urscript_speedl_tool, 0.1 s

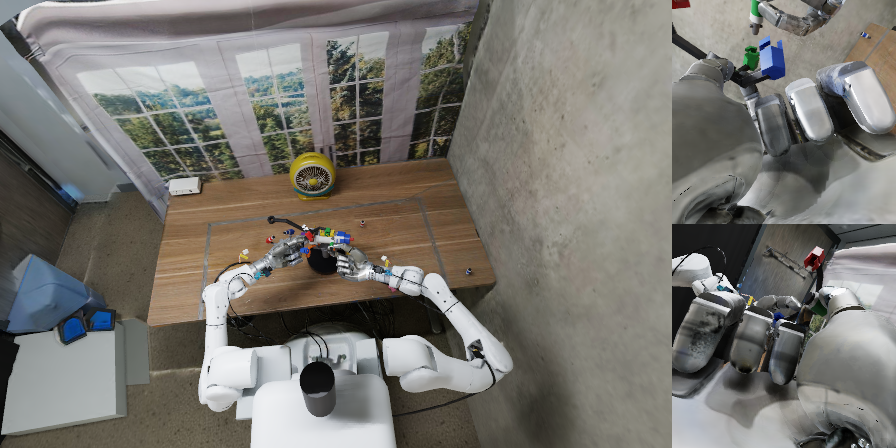R -25 1034 585, -69 -69 21, 71 -71 3, 13, tips -33 -154 235, -33 -176 236, -11 -149 138, 8 -150 135, 27 -154 126. L -119 1047 625, 83 -56 -1, 49 71 50, 6, tips -48 159 228, -48 174 229, -27 152 133, -6 155 129, 17 164 122. Camera 1406, -1 84 55, 100 1 0

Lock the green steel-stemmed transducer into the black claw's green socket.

speedl(in_tool([0.002, -0.050, 0.016, 0.00, 0.00, 0.00]), a=5) # right
rq_move(255) # right
set_thumb([0.000, 0.000, 0.000]) # right
set_index([0.000, 0.000, 0.000]) # right
set_middle([0.000, 0.000, 0.000]) # right
set_ring([0.000, 0.000, 0.000]) # right
set_little([0.000, 0.000, 0.000]) # right
speedl(in_tool([0.000, 0.000, 0.000, 0.00, 0.00, 0.00]), a=5) # left
rq_move(255) # left
set_thumb([0.000, 0.000, 0.000]) # left
set_index([0.000, 0.000, 0.000]) # left
set_middle([0.000, 0.000, 0.000]) # left
set_ring([0.000, 0.000, 0.000]) # left
set_little([0.000, 0.000, 0.000]) # left
